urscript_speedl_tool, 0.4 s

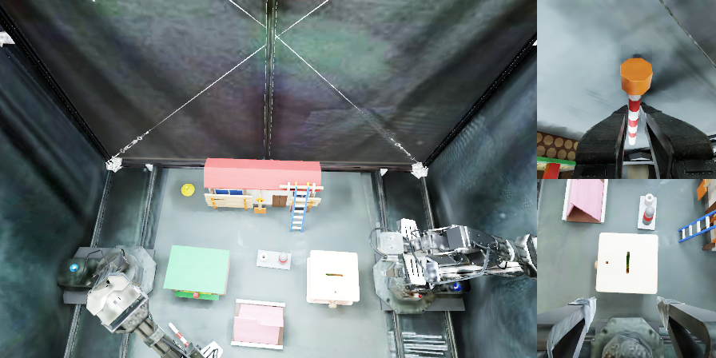R 308 898 207, -45 89 1, 2 -1 100, 54. L -211 1217 -3, -31 90 30, -70 0 -72, 9. Camera 1238, 2 90 43, 100 -2 0

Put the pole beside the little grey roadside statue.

speedl(in_tool([0.000, 0.000, 0.000, 0.00, 0.00, 0.00]), a=5) # right
rq_move(40) # right
speedl(in_tool([-0.032, -0.076, -0.128, -0.64, 0.37, 0.13]), a=5) # left
rq_move(241) # left
